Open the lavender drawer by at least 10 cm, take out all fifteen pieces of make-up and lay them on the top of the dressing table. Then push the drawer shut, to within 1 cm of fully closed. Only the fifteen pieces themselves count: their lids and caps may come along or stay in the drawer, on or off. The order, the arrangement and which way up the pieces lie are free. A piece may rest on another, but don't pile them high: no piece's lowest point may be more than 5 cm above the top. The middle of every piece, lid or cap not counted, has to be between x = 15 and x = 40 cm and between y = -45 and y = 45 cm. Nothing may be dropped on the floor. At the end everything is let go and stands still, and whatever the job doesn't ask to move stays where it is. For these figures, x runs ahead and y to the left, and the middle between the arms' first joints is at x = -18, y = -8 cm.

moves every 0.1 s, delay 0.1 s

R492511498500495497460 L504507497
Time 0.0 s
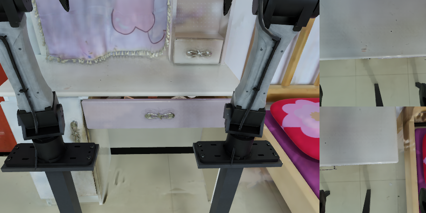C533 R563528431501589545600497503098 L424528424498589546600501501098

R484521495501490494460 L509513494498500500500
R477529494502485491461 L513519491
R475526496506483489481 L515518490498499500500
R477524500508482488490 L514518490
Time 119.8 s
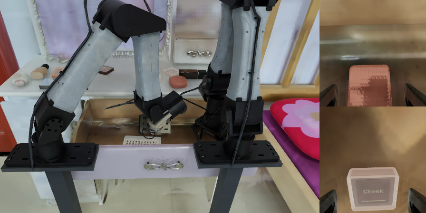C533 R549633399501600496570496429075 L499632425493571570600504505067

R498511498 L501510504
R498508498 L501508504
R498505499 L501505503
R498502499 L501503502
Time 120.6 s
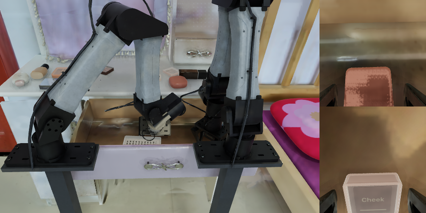C533 R549635399501600497570497429075 L499635426494572569600504504067

R499501498
hold
hold
hold
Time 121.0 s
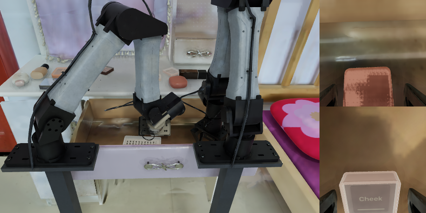C533 R549635398501600497570497429075 L499635426495573568600504503067

hold
R499500499500499500467 L499500500500499500467
R499500499500499500467 L499500500500499500467
R499500499500500500483 L499500500500499500483
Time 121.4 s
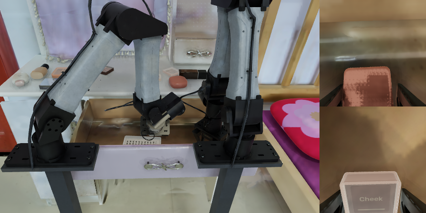C533 R549636398501600497571497429050 L499635426495573568600504503042

R500500500500500500492 L499500500500499500493
R500500500500500500492 L499500500500499500493
R500500500500500500492 L499500500500499500493
R500490500 L499486495
R500480500 L499472490
R500467504500498500490 L495452488
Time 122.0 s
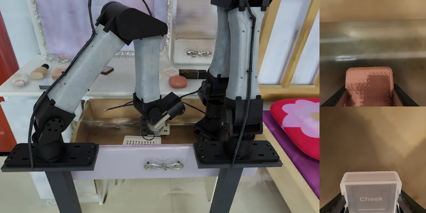C533 R548634399501600498571498429050 L498634425494574567600505504042

R500460505499495500490 L494435491
R501455509497490500490 L490426494
R501452511496485499490 L483427495
R501451513494481499490 L476431495499500503490
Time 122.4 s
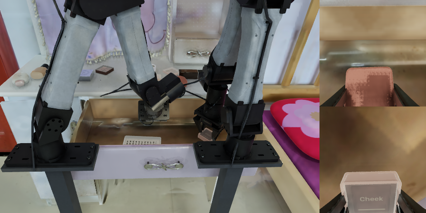C533 R547620406500600503575502434050 L498611424498572570600499504042

R502451512494480498490 L472434496498501505490
R503453515493479498490 L469441509497501506490
R503454518494478499490 L471447520497502506490
R503459523495478499490 L479462529497503505490
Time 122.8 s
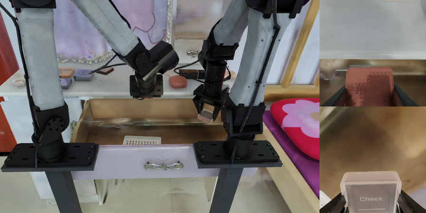C533 R547606415501600502586500449050 L490590428495572570600500507042

R502464524495479499490 L485475529498505504490
R502476517495483499490 L493486521498506504490
R502480518495484499490 L496491525499506502490
R502481522496484499490 L499492534500506501490
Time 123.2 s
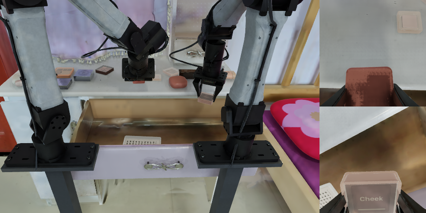C533 R546597424502600500594498465050 L485585436493573568600504507042

R502480528498485499490 L498494543500505500490
R502481530499485500490 L499494546502505499490
R502482527499486500490 L502492547503506498490
R502483527498486500490 L503491547503506498490
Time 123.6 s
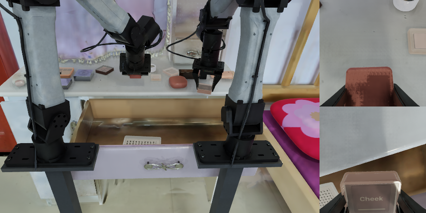C533 R546592434502600499598498478050 L480587449491575565600506507042

R502483527498486500490 L503490549504505497490
R502483528499486500490 L502490549504505497490
R502484527499486500490 L501491549504505498490
R502484527498486500490 L500492549504505498490
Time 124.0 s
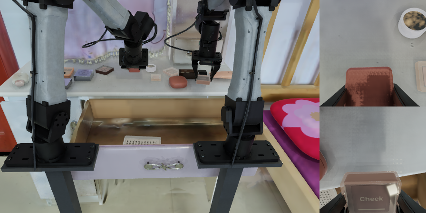C533 R545588445502600500600498491050 L478587463492575565600505507042

R502491527498486500490 L501492549504505498490
R503498526498486500490 L500493547504505498490
R504501515498490499490 L503492533503505498490
R504508508499493500490 L503500526503505499490
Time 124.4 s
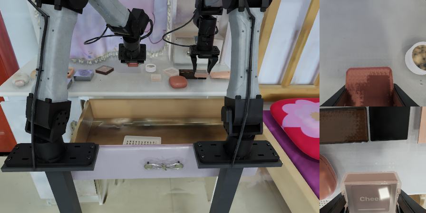C533 R544588454502600499600498503050 L475588477493575566600504506042

R503511503500496500490 L504507521502504499490
R503514504 L504511523503504499490
R503513504 L504505519503503499490
R503512504 L505500515505503498490
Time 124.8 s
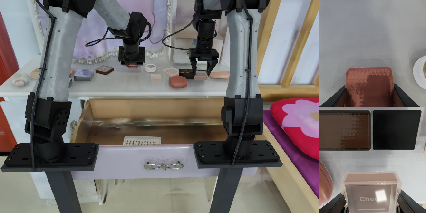C533 R544592453502600497600498505050 L474595481493577563600505505042

R503510505 L507496514506503498490
R503509503 L507498513506503497490
R503509503 L506501511505502498490
R503508503 L505502509505502498490
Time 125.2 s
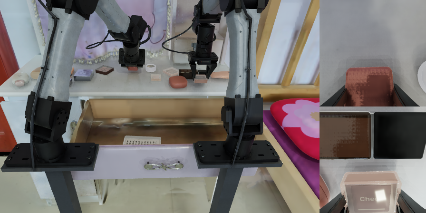C533 R544595454502600497600498505050 L475596482494576565600504504042

R503508503 L505502509505502498490
R503508503 L505503508504502498490
R503508503 L504505506503502499490
R503505503 L503503505503502499490
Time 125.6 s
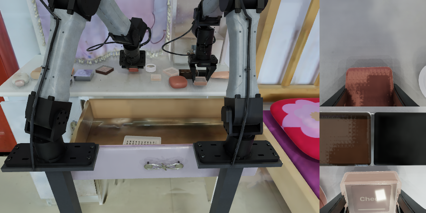C533 R544597454502600497600498505050 L475598483494575565600504504042

R503503503 L503500505503502499490
R503501502 L503499504503502499490
R504501501 L503499503503502499490
R504501501 L503499503503502499490
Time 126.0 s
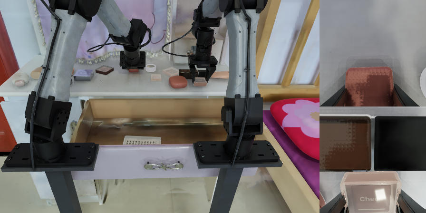C533 R544597454502600498600498506050 L476598484494575566600504504042

R503501501 L503499503502502499490
R502501501 L502499503
L502499502
hold
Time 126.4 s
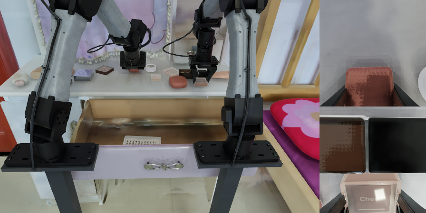C533 R545598454502600498600498506050 L476598484496574567600503503042

hold
hold
hold
hold
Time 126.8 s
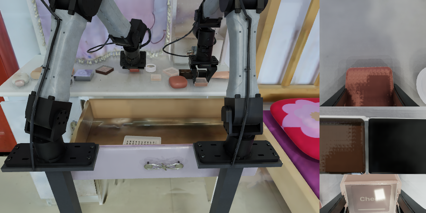C533 R545598454502600498600498506050 L476598485496574568600503503042

R500500500500500500517 L499501500500500500519
R500500500500500500518 L499501499500500500519
R500499500500500500513 L499501499500500500514
L500501499
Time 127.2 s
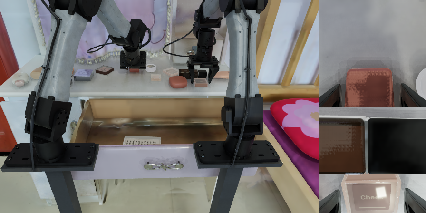C533 R545598454502600498600498506067 L476598485496573568600502503059

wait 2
R500487500 L500484500
R500475500 L500469500
R499457499 L501449495
R499443498 L503429493501502499500
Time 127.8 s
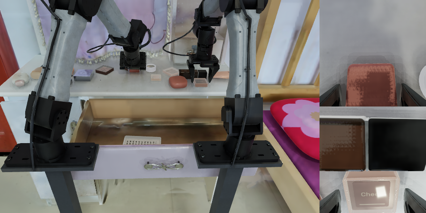C533 R545595455502600498600498506067 L476597483495576565600504502059

R496451486501497505500 L506435480500506499500
R493462476502494510500 L510454468498510498500
R490480465501491515500 L511481456494513499500
R487494461501488519500 L512501448491515501500
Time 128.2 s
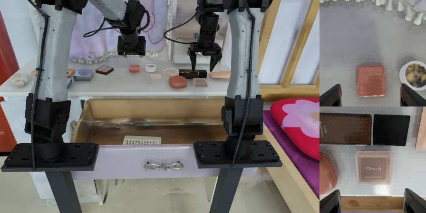C533 R545584450496600499599504510067 L476582478501575566600502497059

R483500463502487521500 L515505447491516500500
R480500469505486523500 L517498450493516499500
R478498474508486524500 L517492453495515498500
R478497475509486524500 L517490455496515498500
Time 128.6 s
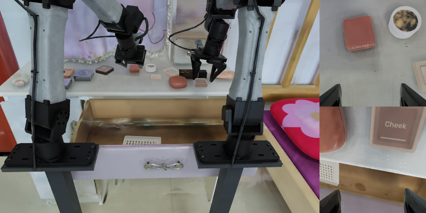C533 R542588436478597493595523519067 L479587462509582556598502483059

R478497474509486524500 L516493453495515498500
R478497474509485524500 L515496452494516498500
R478498473509485524500 L515497451494516498500
R478498472509485525500 L515497451494516498500
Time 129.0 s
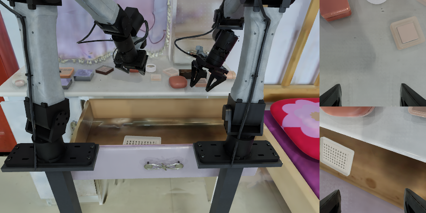C533 R538591426459591492586542531067 L482588448517585549595499469059

R479497471509486525500 L515498450494516498500
R479497471510486525500 L514499451494515498500
R479497472510486525500 L514503452493516499500
R479497472510486525500 L514507452493516499500
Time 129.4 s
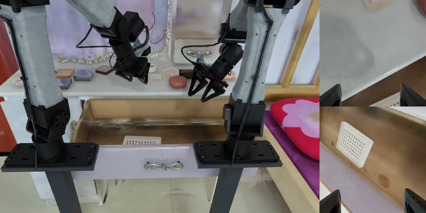C533 R534594414441580488570558541067 L486590434524588540589496455059

R479499474509486525500 L513513455492517498500
R479502474508486525500 L512518456492517498500
R479506475507487525500 L512522463492517498500
R480508478507487525500 L514525468493518497500
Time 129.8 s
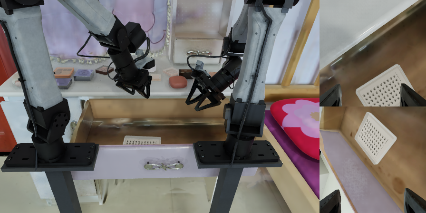C533 R529597405427566482550569552067 L489598420529592527582491443059

R480510483507488525500 L515530475493518496500
R481512486507488525500 L514536478493517497500
R485506491507493519500 L512523485496513497500
R486505495507494518500 L513519490497512496500
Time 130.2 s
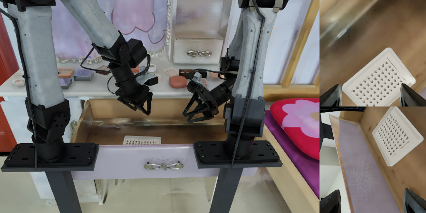C533 R525604399418550473528577557067 L490610413532594514573485433059

R487504498507494517500 L513516493498511495500
R487507497505494516500 L512520492497511496500
R489503498504496512500 L509514492497508497500
R490500500504497511500 L508510493498507497500
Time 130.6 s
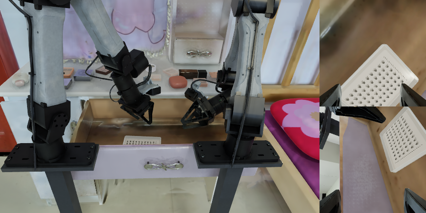C533 R523608397414541470515577562067 L492616412535593509566482428059

R491500501502497510500 L507508494498507497500
R491501500501497510500 L506510493498506498500
R491499498499498509500 L505509492497506498500
R492496497498498508500 L506507493498505498500
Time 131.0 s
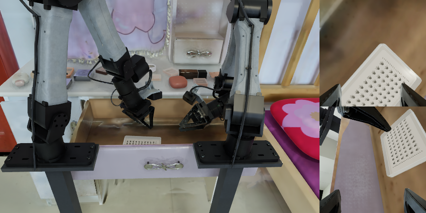C533 R521611398412537469507574567067 L493620411536593506563481425059

R492495497497499507500 L505507493497505498500
R492495496496499507500 L505507493497505499500
R492494495495499507500 L505507493497505499500
R494492496495499506500 L505503495498504498500
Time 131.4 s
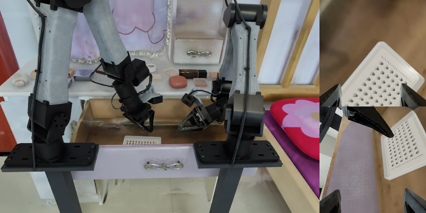C533 R520614398412533467502573568067 L493623410536593503561479423059

R495490497495500505500 L506499497499503498500
R495488497495501504500 L506497498499502498500
R495488496494501503500 L505497497
R495489495493501503500 L505497497
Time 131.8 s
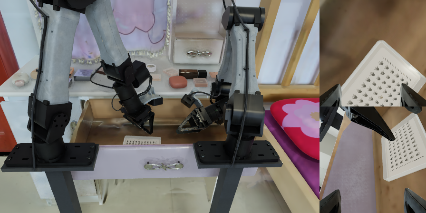C533 R520614399411532467500572569067 L494624410536593503560479422059

R495489495493501503500 L505497497
R496490496494501502500 L504497497
R498493497495501501500 L503498497
R499496498497500501500 L502499497
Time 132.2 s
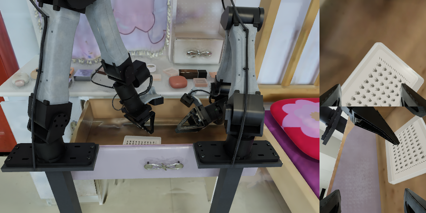C533 R519612398411529466499575566067 L495623410538593502559478422060

R500498498 L500499498
hold
hold
hold
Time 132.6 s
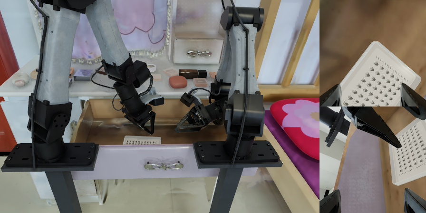C533 R519611397410528466499576565067 L495623409538593501558477422060

hold
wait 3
R500501500500500499483 L500505503505501493500
R499501500500500499483 L499511504509503487500
R499501500500500499491 L499517503511505482500
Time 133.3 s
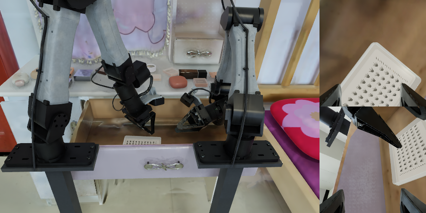C533 R519611397410528465498576565050 L495624409542591503556477420060

R498501500 L500520507513506479500
R498501501 L505517511514506479500
R498501502 L509511513515506480500
R498501503 L510507513512505486500
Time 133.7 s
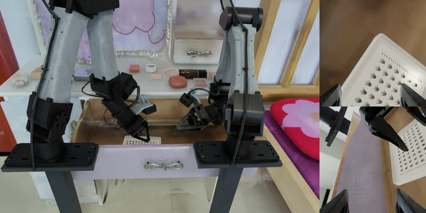C533 R518611397411528465498577564050 L493632409556582508549474417060

R498501503 L508507508509503491500
R498500502 L506504504506502494500
R497500502 L503505498504501496500
R497500503 L501504490502501497500
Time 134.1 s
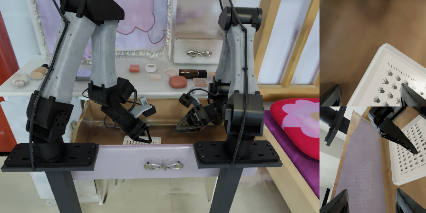C533 R518611397411528464498577564050 L495634411562578512546477414060

R497500503 L499504483
R497500504 L498503480499505501500
R497500504 L498503478498510505500
R497500504 L495503477496516509500
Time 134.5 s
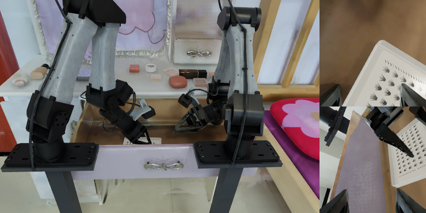C533 R517612397411528464498577564050 L495634407562578511542478412060

R497500504 L493503475495520511500
R497500503 L491503475495522513500
R496499503 L489504473494523514500
R496499503 L488505470494524515500
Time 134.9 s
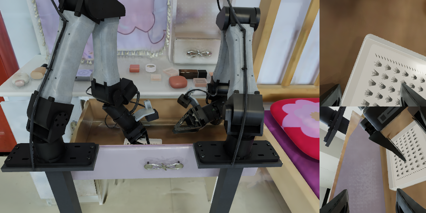C533 R517612397411528464498577564050 L495634403555583498526480406060

R497499504 L486505470494524516500
R497499505503502501500 L484504469494519515500
R497499505503502501500 L482502471495514513500
R497499505503502501500 L482502474495509511500
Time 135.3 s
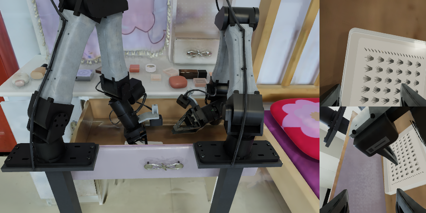C533 R516612397411528464498577564050 L494634397544589485508479403060

R498499504 L485501479496506509500
R498499504 L487501481497504508500
R498499504 L488500482498502507500
R498499504 L488500482498502506500
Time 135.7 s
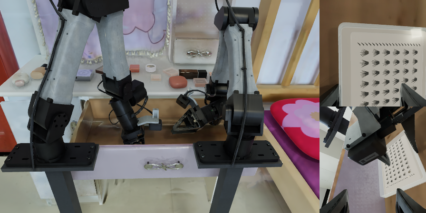C533 R516612397411528465498577564050 L492634394538591482504479402060

R498499504 L488500481497501506500
R499499504 L488502481496500506500
R500498503 L488502481495500505500
R500499502 L488503481494500505500
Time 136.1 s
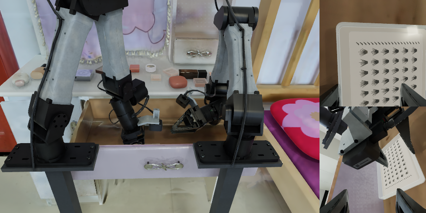C533 R515612397410528466499576565050 L492634394537592485503483402060

L489502481493499505500
L489502481493499505500
L488502481493499505500
L489502482493499504500
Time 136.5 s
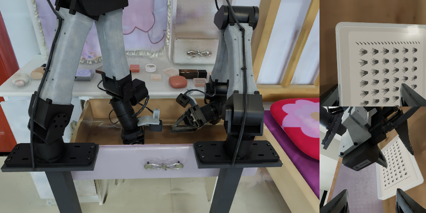C533 R515612398410528466499575566050 L492633394536592485503483401060

L491502484493499504500
L491503484493499504500
L491503484493500504500
L491503485494500503500
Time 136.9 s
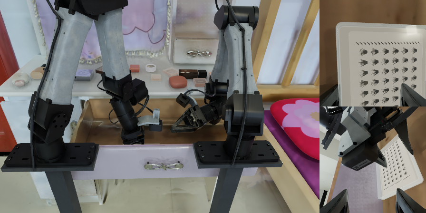C533 R515612398410528466499575566050 L492633394536592486504483402060

L491503485494500503500
L492502485494500503500
L492502485494500503500
L492502485494500503500
L492502485494500503500
L492502485494500503500
L492502485494501503500
L492502486494501503500
L492502485494501503500
L492502485494501503500
L492498486494501503500
L492493487494501503500
L492485486494501503500
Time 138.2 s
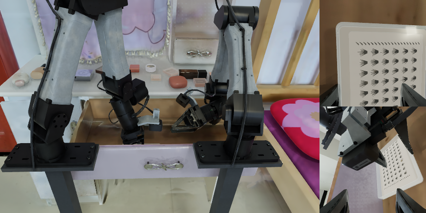C533 R515612398410528466499575566050 L492633394535592486505483402061

L493479485494501502500
L493476482494501502500
L494476480494501501500
R492510499 L495477477494501502500
